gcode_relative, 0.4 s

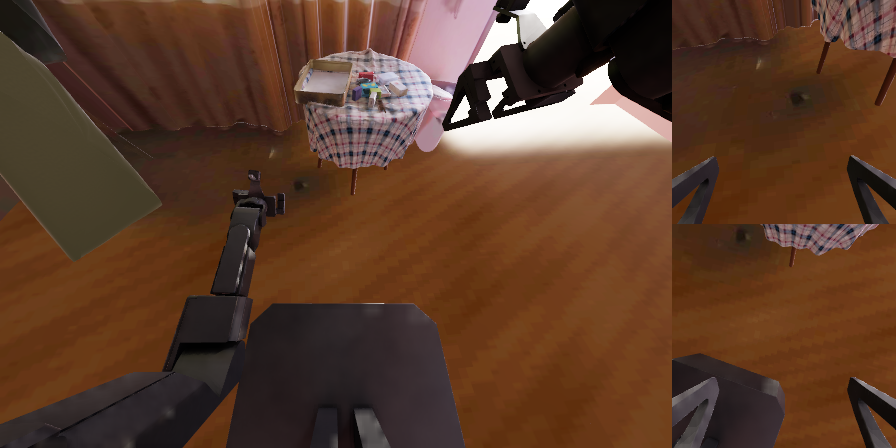R 522 -199 241, 40 15 -90, 34 -94 0, 99. L 616 265 -82, 86 8 -51, 1 -99 -14, 99. Base. Camera 219 28 418, 50 0 -87, 0 -100 0

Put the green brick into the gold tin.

T1 G91 G1 X-0.2 Y-0.4 Z0.0
M100 (base) 18.2 3.4 0.0
